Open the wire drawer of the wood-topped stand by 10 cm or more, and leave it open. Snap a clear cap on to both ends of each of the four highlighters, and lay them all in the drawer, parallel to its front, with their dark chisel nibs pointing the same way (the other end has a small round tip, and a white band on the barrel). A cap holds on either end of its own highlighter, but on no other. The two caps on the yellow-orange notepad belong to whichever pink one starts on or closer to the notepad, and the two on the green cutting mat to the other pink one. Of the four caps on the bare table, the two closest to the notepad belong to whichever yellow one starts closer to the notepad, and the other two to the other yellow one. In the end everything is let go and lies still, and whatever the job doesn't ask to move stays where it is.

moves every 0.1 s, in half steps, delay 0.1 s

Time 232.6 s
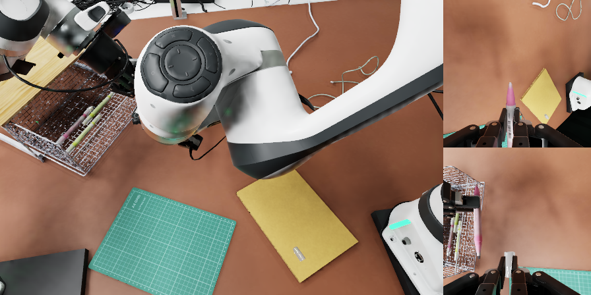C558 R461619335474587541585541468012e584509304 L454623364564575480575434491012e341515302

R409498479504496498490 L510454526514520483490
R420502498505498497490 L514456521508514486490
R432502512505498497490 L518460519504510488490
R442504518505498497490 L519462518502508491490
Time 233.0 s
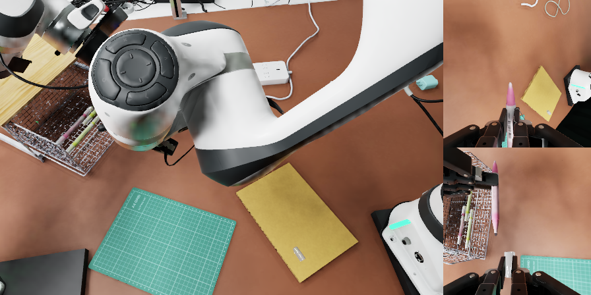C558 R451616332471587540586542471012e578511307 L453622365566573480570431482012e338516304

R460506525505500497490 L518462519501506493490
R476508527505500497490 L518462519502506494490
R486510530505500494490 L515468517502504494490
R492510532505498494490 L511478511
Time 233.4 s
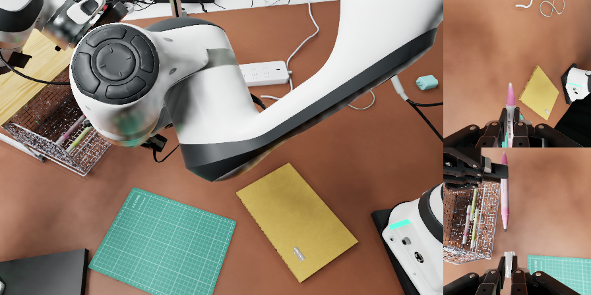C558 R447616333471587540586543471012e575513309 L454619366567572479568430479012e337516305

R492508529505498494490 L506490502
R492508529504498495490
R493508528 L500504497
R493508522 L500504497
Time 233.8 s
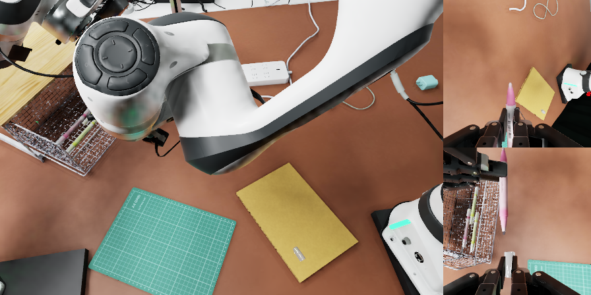C558 R447616336471587541586542471012e575513309 L456617367568570478567429478012e336517306

R490508515 L498504499
R489508511 L498504499
R488508509 L498504499
R488508509 L498504499
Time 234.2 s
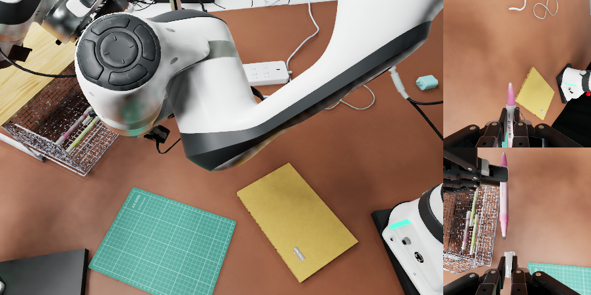C558 R448616338472587541586542471012e575513309 L456617367568570478567429478012e336517306

R488508509 L498504499
R488508506 L498504499
R489508504 L498504499
R490506503 L498504499
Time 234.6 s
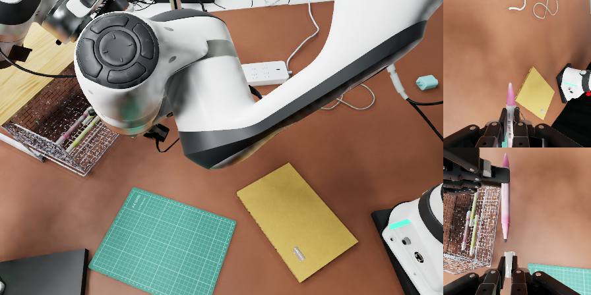C558 R447616339472587541587541472012e574513310 L456617367568570478567429478012e336517306

R494502501
hold
hold
R506496499
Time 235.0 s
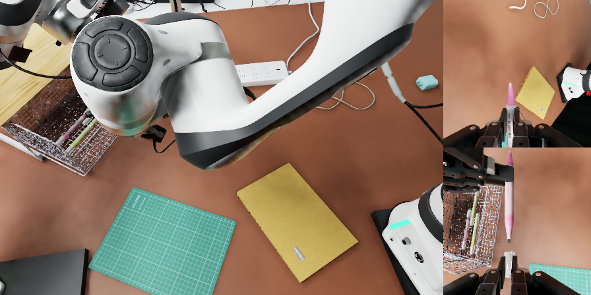C558 R445617339472587541587541472012e573514311 L456617367568570478567429478012e336517306

R506498499
R504498501
R504498501
R504498501
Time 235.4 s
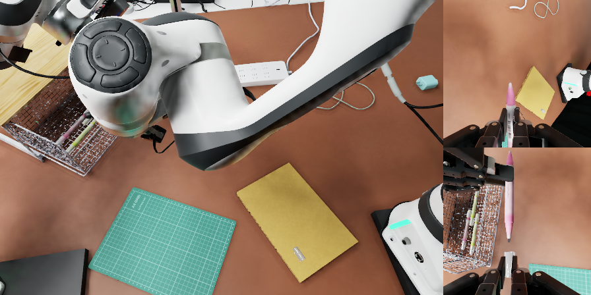C558 R446617339472587541587541472012e573514310 L456617367568570478567429479012e336517306

R503498500
R503498500
hold
hold
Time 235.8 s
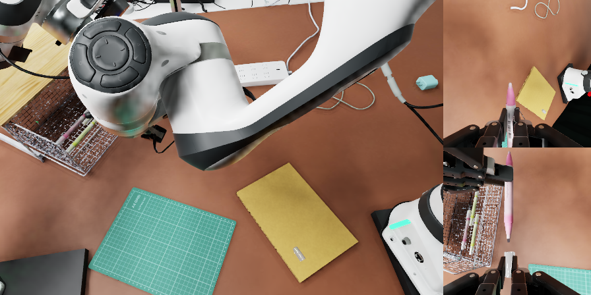C558 R446617339472587541587541472012e573514310 L455617367567571479567429478012e336517305

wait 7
R503502502
R502502507
R504502511
R506502512
R507502513
R507502513
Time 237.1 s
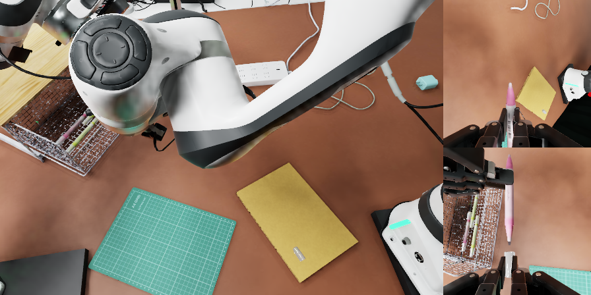C558 R446617340473587542587541472012e573514310 L455617367567571479567429478012e336517305

R505502509
R505502507
R503502505
R505502504
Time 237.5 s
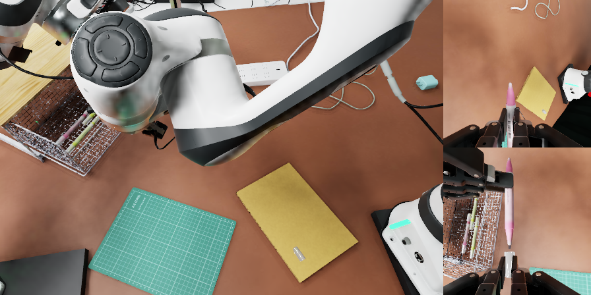C558 R446617341473587542587541471012e573514311 L455617367567571479567429478012e336517305

R505502504
R503502502
hold
hold
hold
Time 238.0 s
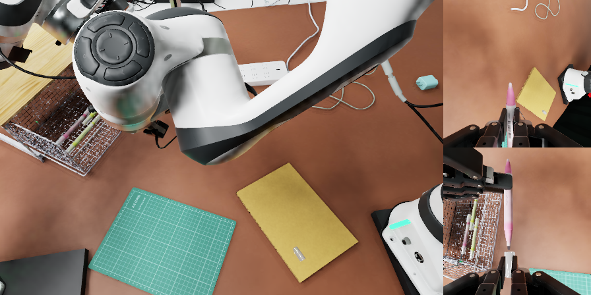C558 R447617341473587542587541471012e574514311 L455617367567571479568430478012e336517305

hold
hold
R500504503
R499504504
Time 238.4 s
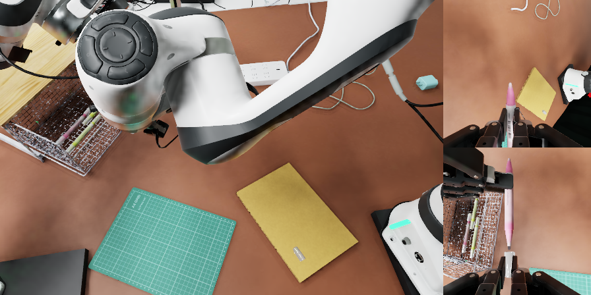C558 R447617341472587542587541472012e574514311 L455617367567571479568430478012e336517305

R501504508
R503504510
R503504512
R504504514
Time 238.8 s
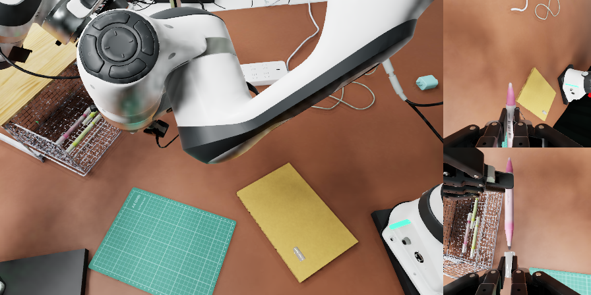C558 R447617342472587541587541473012e574514311 L455617367567571479568430478012e336517305

R505504517
R505502519
R507502523
R509502527
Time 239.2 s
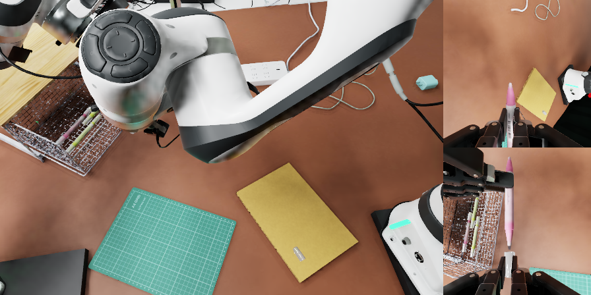C558 R447617342471587541587542473012e574514311 L455617368567571479568430478012e336517305

R511502531
R511502537 L501500496
R513502541 L501500493
R515504545 L502500491
